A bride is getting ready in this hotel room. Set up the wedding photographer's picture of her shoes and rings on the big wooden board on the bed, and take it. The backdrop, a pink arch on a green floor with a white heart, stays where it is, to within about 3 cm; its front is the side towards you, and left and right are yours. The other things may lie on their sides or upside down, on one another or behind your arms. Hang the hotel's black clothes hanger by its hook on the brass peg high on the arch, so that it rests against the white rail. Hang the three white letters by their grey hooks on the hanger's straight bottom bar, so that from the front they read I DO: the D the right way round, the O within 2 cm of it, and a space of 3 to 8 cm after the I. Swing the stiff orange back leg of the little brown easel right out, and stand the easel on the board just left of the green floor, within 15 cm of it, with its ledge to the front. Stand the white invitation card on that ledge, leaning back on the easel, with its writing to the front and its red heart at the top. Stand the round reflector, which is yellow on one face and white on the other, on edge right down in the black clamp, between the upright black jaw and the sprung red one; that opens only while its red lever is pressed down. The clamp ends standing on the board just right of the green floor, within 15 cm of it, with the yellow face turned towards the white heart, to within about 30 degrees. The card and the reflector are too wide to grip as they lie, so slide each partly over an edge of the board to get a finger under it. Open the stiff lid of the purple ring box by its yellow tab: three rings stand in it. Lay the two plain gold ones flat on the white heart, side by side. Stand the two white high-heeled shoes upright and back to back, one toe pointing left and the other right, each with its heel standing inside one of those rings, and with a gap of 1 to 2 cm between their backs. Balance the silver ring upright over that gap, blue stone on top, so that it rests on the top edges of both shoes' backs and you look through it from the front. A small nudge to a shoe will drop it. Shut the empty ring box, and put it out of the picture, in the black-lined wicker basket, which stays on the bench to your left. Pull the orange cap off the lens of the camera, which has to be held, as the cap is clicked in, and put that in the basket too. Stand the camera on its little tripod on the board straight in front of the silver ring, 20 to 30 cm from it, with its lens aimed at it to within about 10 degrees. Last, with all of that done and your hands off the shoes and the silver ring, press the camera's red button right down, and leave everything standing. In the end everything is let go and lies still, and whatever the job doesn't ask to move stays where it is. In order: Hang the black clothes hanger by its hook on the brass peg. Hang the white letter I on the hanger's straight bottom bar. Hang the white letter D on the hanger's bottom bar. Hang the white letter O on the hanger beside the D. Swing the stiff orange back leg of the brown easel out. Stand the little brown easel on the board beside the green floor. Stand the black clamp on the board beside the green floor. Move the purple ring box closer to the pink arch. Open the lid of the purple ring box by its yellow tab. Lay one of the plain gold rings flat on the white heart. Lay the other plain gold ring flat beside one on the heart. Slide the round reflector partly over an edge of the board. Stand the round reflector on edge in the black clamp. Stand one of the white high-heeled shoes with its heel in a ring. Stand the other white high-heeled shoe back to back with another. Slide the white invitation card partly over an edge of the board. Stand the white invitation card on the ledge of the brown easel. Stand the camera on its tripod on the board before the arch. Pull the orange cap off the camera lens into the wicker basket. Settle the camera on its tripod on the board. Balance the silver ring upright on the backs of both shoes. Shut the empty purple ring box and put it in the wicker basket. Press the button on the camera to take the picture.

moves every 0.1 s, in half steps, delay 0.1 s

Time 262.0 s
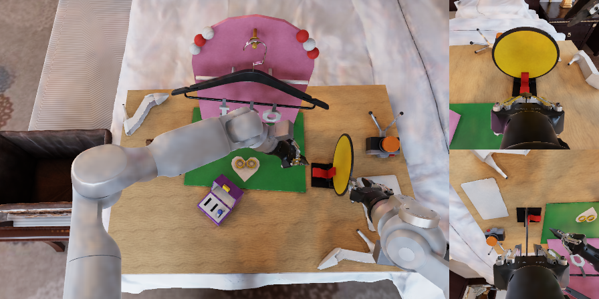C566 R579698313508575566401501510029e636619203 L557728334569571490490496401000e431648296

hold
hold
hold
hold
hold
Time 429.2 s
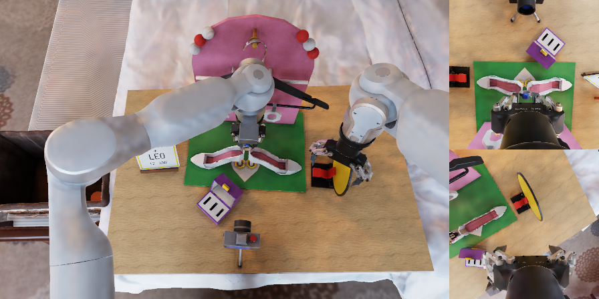C566 R560690312497599484583494445100e596579246 L508713344497600498400497505031e435617296

L499504502
L501504498
L501504498
L501504498
L501504498
L501504498
L501504498
hold
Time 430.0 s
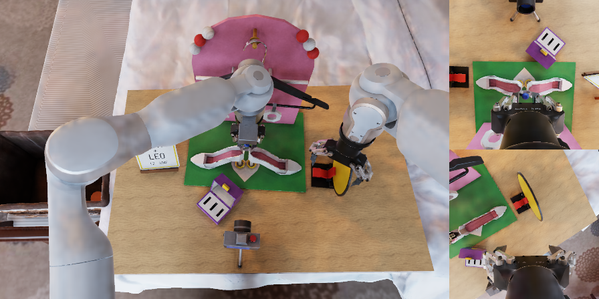C566 R560690312497599484583494445100e596579246 L507713344497600498400497505031e436615296

hold
hold
hold
L500502500
hold
L500504500
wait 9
L498502499500500500508
hold
hold
hold
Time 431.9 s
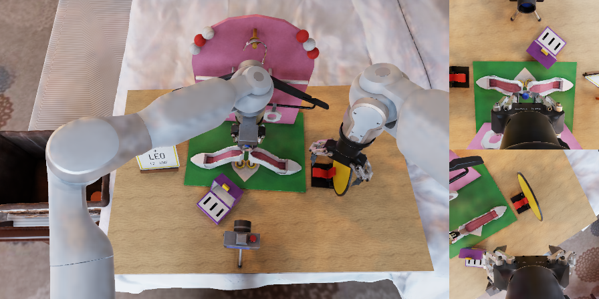C566 R560690312497599484583494445100e596579246 L508714344497600499400497505032e436616296

hold
L498502499500500500514
hold
L500500500500500500496
L502496501500500500489
L502496501500500500491
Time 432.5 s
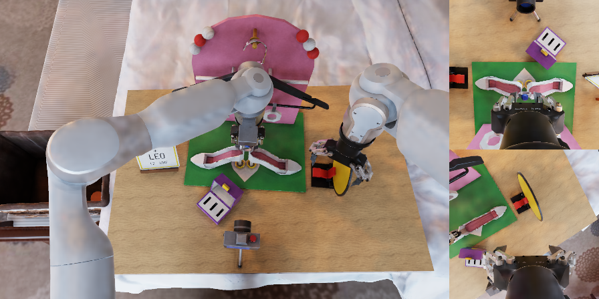C566 R560690312497599484583494445100e596579246 L507715344496600498400497505037e436616296

L502496501
hold
hold
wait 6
L500500500500500500512
L500500500500500500512
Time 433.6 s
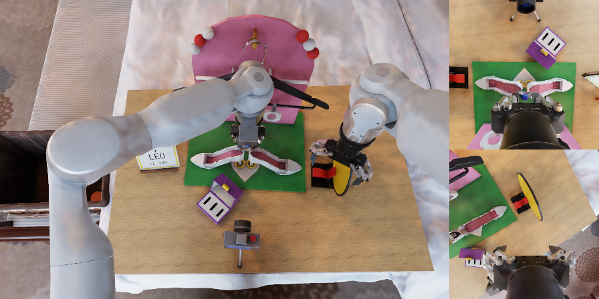C566 R560690312497599484583494445100e596579246 L507714344496600498400496505034e436616296

L500500500500500500508
hold
hold
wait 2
L500492500
L500484500
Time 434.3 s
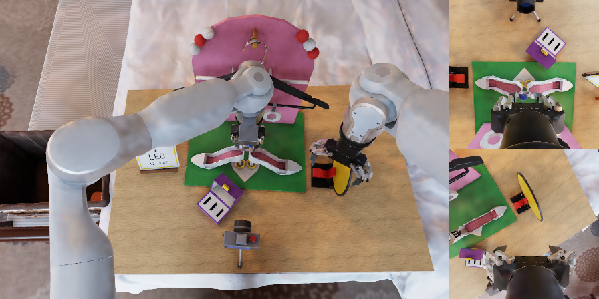C566 R560690312497599484583494445100e596579246 L507714344496600498400496505043e436616296

L502470501
L500462500
L500448503
L499440502
L499442504
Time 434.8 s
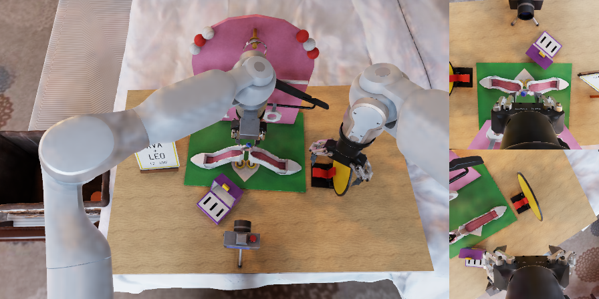C566 R560690312497599484583494445100e596579246 L508705343496600498400496506043e436611295

L499448504
L498472503e502474491
L499492502e502482494
L496504502
L498504499
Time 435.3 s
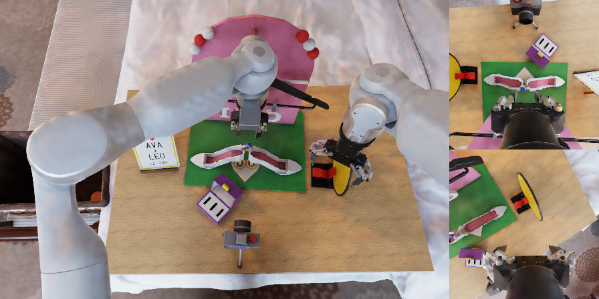C566 R560690312497599484583494445100e596579246 L508696344497600499400497505043e435606293

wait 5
R493502502500508500500 L495502493497492495500
R488502503499518502500 L492504488496484489500
R483504505499528502500 L486504486494476485500
R482506506497532500500 L486504479492474481500
R477510507496534502500 L483506476491472480500
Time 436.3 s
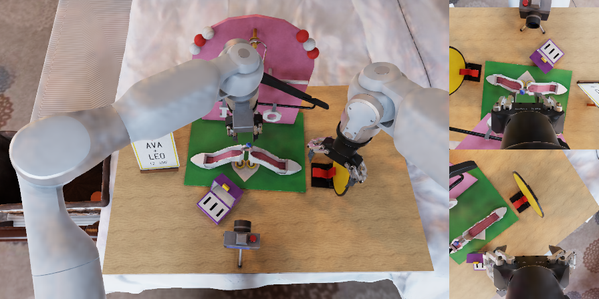C566 R557690313494599485574494433100e595579247 L506698341505600495400505492043e428607292

R475512509498536503500 L481508472491470480500e432502479
R475512509498538503500e477492510 L482510471492470478500e429506477
R475512509498538503500e475490509 L477514471491470480500
R477512510498536499460 L476516469489470478540
R474514510499536502460 L478520467489470478540
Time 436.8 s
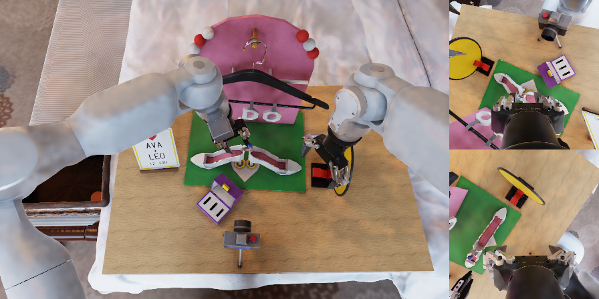C566 R550693315486598486547494412096e590578250 L502700335527596492410523463049e410609286

R470518509498536503460 L476522466488470480540
R471520508496536502460 L477522464488472480528
R469522506496536502460 L477524464491470480517
R468520508498536503460 L476526463491470480507e425548450
R467522507498536503469 L475526460489472478500e427550447
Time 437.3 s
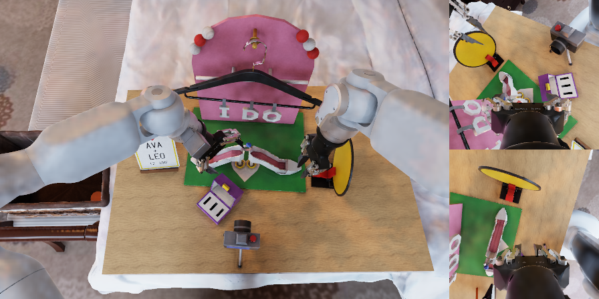C566 R543697318479597490514493401024e588579252 L496705327547588495430534438100e392616276

R465524505498536503483 L479524463489470478500
R465526505498534503500 L479524463489470478500
R465526505498534503500 L477528461489470478500
R465526505496536502500 L474532462489470478500
R465526505496536502500 L475532460489470478500
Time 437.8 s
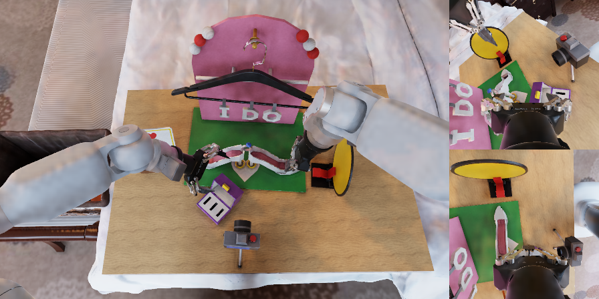C566 R534702320474597496480491402000e588582255 L491711319565576504458540418101e376627261

R465528505498534503500 L475534460488470480500
R463530504498534503500 L477534461488470480500
R465530503496536505500e476500514 L477534461488470480500
R466530504496536505500e466492514 L475536460488470480500
R474530507498534499500 L477536461489470478500
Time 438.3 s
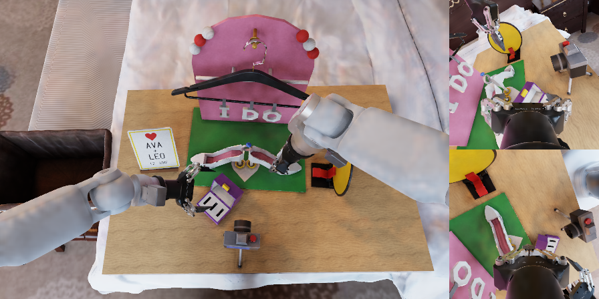C566 R525709322470595504449487415000e586585259 L485718311575563518490537408101e366634245

R472530506497536500500 L477536461489470478500
R468532502496536502500 L477538461488470480500
R468534502496534502500e464502517 L477538461488470480500
R468534502496534502500e462502519 L477538461489470478500
R475534506497534500500 L477540464487470477500
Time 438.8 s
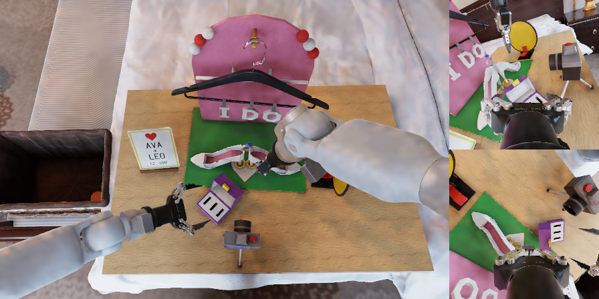C566 R517716325471595512423484438000e580586263 L480726304579550535524528407101e362637234

R472534503498534503500 L477542464486470479500
R470534502498534503500 L477542464488470480500
R472534500496534502500 L482542465488470480500
R473532502496532502500e513542523 L485540468488474483500e506526515
R482522501499520502500e530544516 L489530476492484488500e503520505
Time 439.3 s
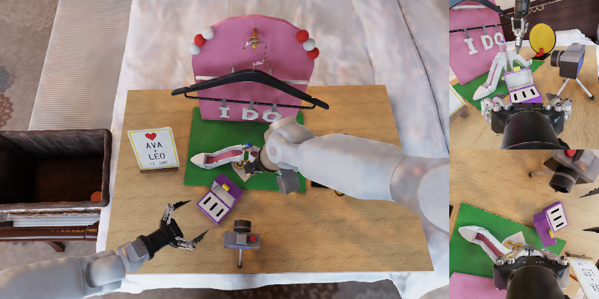C566 R510724327475595519407482467000e574589267 L475734297575538554553512416101e363639235

R482516501499518504500 L490522484495486491500
R486514502498518503500 L490518490495486491500
R486516499499516502500e516534512 L494520485495488491500
R489514501499514502500e524540511 L492518488495488493500
R490510497498508503500 L496514489495494496500
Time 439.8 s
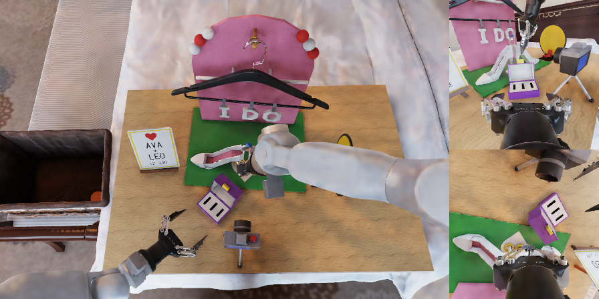C566 R507729328477595523403481482000e577597270 L473739294571534562565503424101e364644238

R493508502499508502500 L496512492497494495500
R493506505499512502500e515528507 L495512493498492493500
R492510501499512502500e519534508 L494516488497492495500
R492510501500512503500 L496514489498492496500
R496506499 L498508493
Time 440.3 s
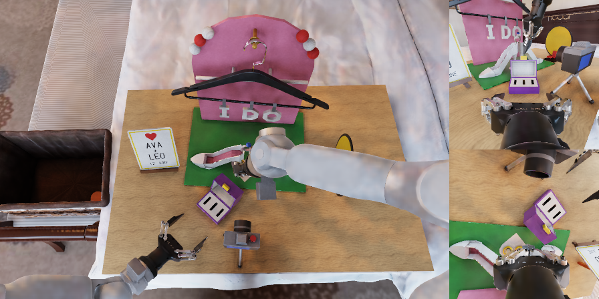C566 R505731328478595524402480491000e580603272 L471741292568532566571497429101e365647240

R497502498 L499506494e497504490
Le496502489
hold
hold
hold
